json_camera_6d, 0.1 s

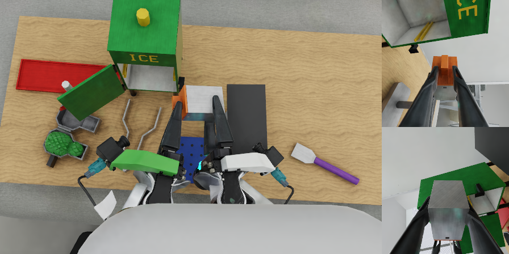R 36 -26 643, -12 -94 32, -24 34 91, 34. L -25 -21 622, 18 -91 38, 25 -33 -91, 18. Camera 811, 0 -24 -97
{"right": {"position": [0.036, -0.026, 0.643], "rotation": [0.963, -0.029, 0.269, -0.244, 0.336, 0.910], "gripper": 0.034}, "left": {"position": [-0.025, -0.021, 0.622], "rotation": [-0.951, -0.262, -0.166, 0.251, -0.335, -0.908], "gripper": 0.018}}

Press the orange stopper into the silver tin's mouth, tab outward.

{"right": {"position": [0.036, -0.026, 0.643], "rotation": [0.963, -0.027, 0.269, -0.245, 0.335, 0.910], "gripper": 0.000}, "left": {"position": [-0.031, -0.011, 0.617], "rotation": [-0.950, -0.262, -0.170, 0.255, -0.336, -0.907], "gripper": 0.019}}
